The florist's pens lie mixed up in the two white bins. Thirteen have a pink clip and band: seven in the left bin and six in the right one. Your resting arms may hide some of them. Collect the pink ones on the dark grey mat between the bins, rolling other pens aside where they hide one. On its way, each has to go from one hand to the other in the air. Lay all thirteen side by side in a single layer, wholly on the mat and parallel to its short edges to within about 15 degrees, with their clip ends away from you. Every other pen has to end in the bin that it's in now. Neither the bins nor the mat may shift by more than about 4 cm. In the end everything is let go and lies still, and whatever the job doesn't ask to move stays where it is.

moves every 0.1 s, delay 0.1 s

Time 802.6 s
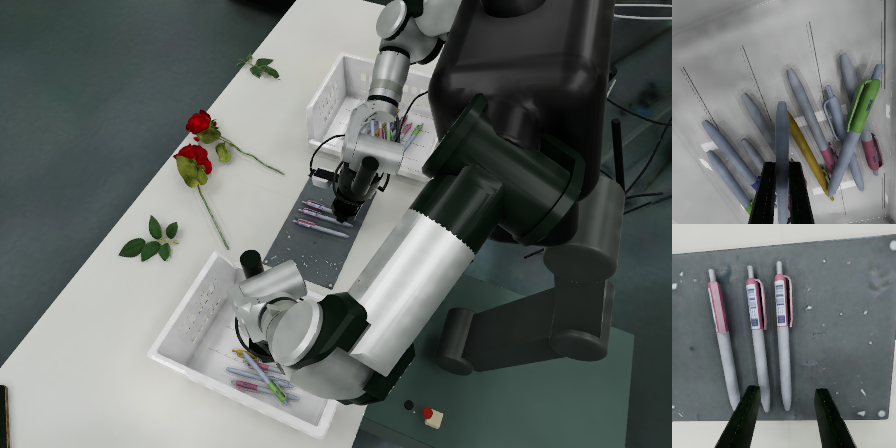C557 R506746421481598510545500590046e537652467 L471744336501600500438500422010e499639297

L514503523500485500491e504513508
L514502523501485500491e505513507
L512502520500485500491e505512507
L510501518500487500491e504511507
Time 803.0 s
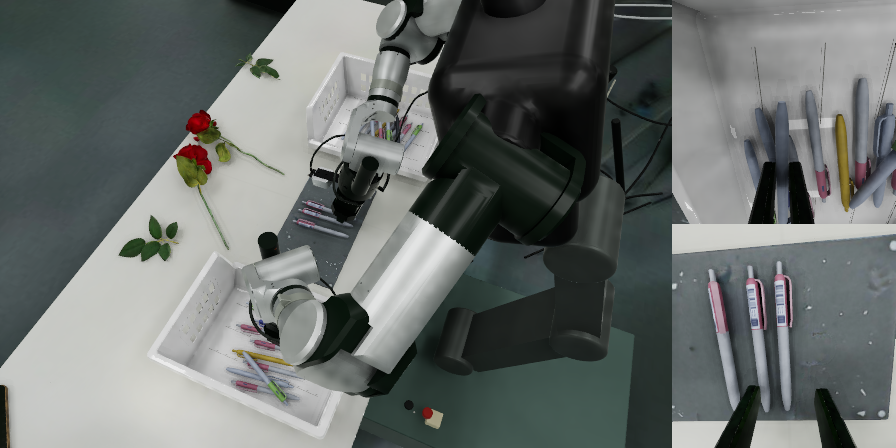C557 R506746421481598510545500590046e537652467 L476744345500600499459500409010e500644299

L508500515501491500491e504508505
L506501509501495500491e503505502
L503501503e501502501
L502501501
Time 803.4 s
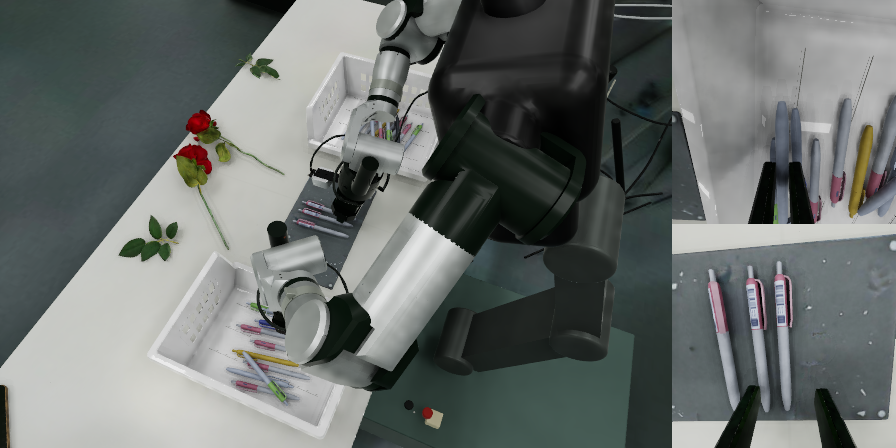C557 R506746421481598510545500590046e537652467 L478744350500600500470500405010e501647301

L502501500
L502501500
L502501500
L502501500
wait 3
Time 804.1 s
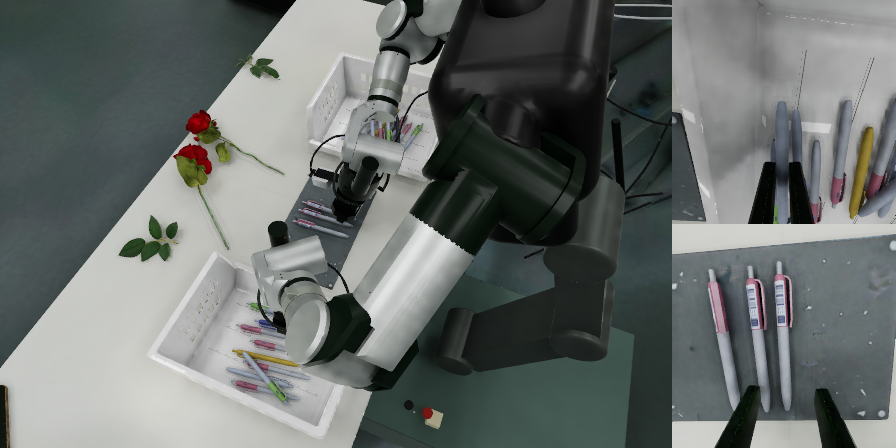C557 R506746421481598510545500590046e537652467 L478744350500600500470500405010e501647301

hold
L500503500
L500505500
L500506500
L500505500e511510501
L500504499e513512501
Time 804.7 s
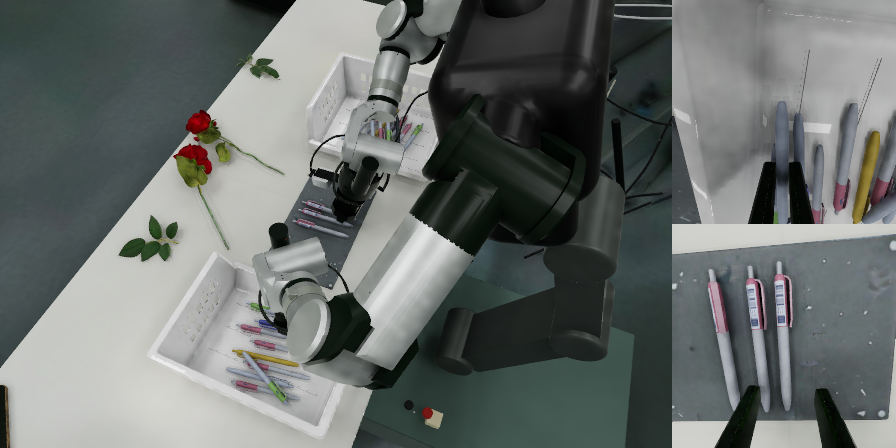C557 R506746421481598510545500590046e537652467 L479746350500600500470500405010e502648302

L501503499
L500501499500499500514
L499500499500499500505
hold
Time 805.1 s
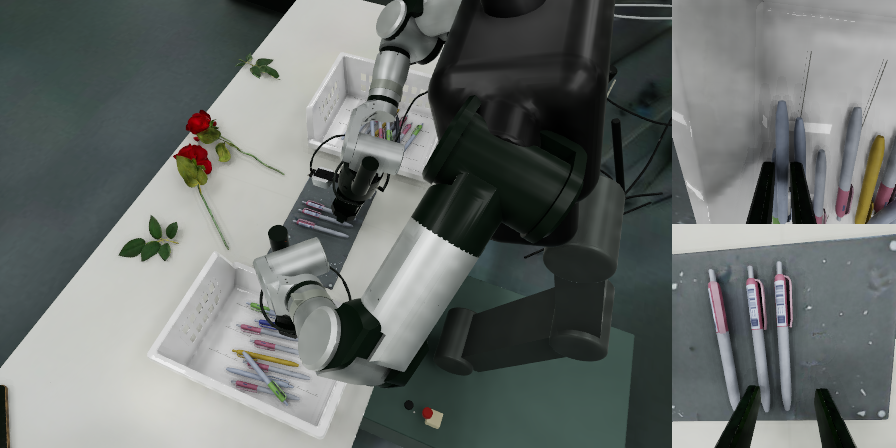C557 R506746421481598510545500590046e537652467 L479747350500600500470500405014e505651302

hold
hold
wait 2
L500494500
L500488500
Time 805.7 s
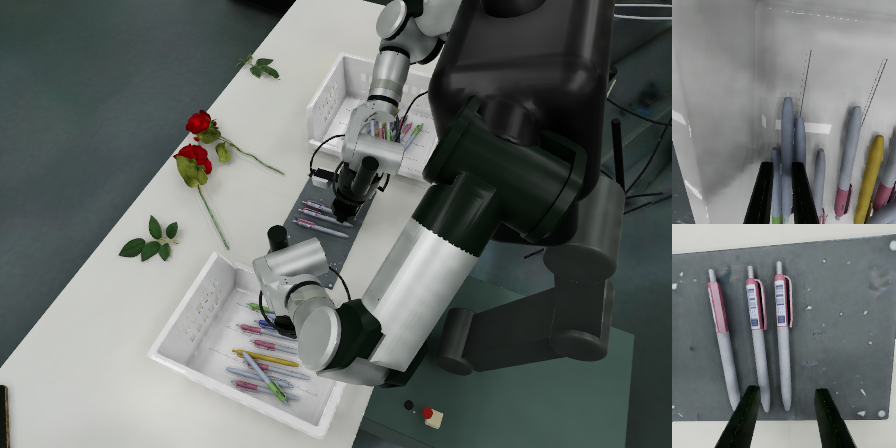C557 R506746421481598510545500590046e537652467 L479747350500600500471500404014e505651302

L499488500
L499494499e506503498
Le506505500
hold
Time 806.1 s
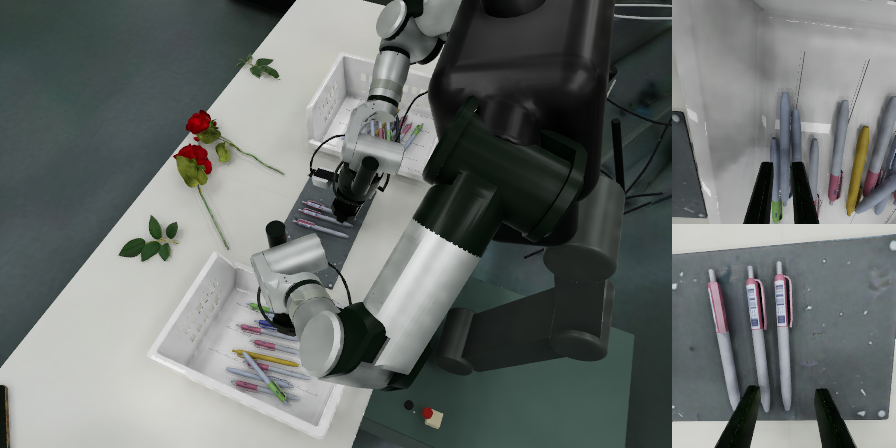C557 R506746421481598510545500590046e537652467 L479743349500600500471500404014e506650300

hold
hold
L493501487500499500500e498494495
L479502459500496500500e495482485
L472501448499494501500e494478482
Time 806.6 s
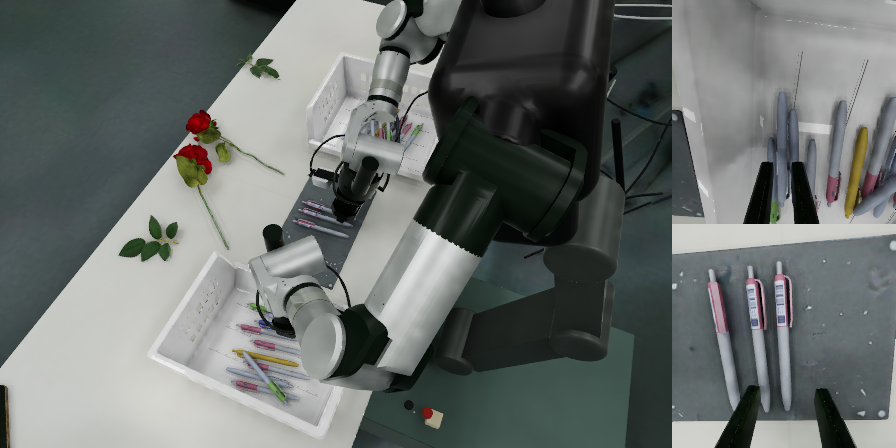C557 R506746421481598510545500590046e537652467 L477744346501600502472502404014e506649299

L483499469498496501500e497488491
L496499493
hold
hold
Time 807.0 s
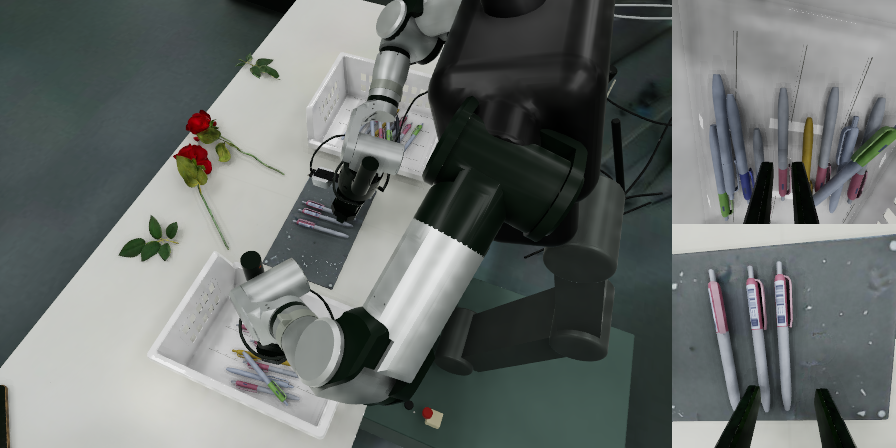C557 R506746421481598510545500590046e537652467 L471744336500600500476500403014e505644295

hold
L500505500
L500509500
L500510500
L499508501
L499508501
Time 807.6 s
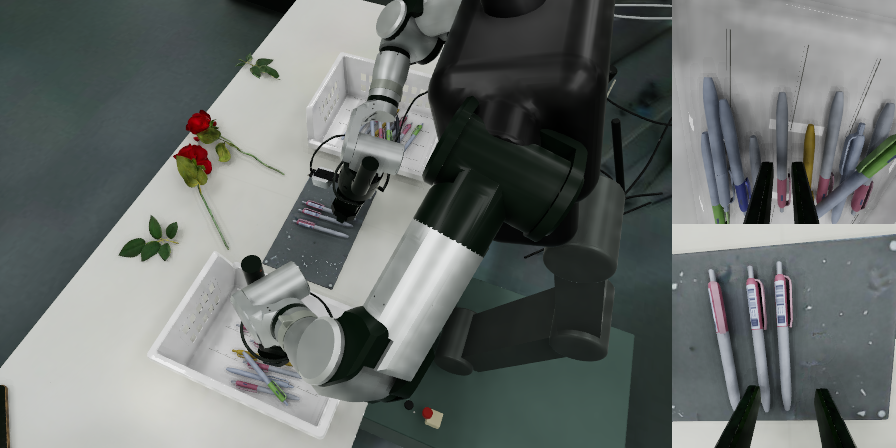C557 R506746421481598510545500590046e537652467 L472747335501600500477500403014e505646296

L499507502
L499506501
L499505501500501501500
L499504501
